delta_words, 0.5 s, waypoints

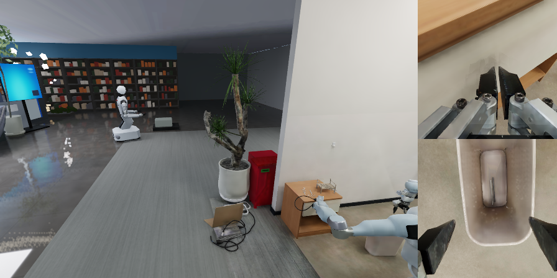R 1600 1150 1388, -10 99 0, 2 0 100, 80. L 990 1176 1539, 35 57 74, 90 0 -43, 5. Camera 1481, 0 32 95, 100 0 0

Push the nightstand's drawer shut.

R left 1 up 17 near 7 tipaway 0 open 21 L up 1 tipaway 0 open 1
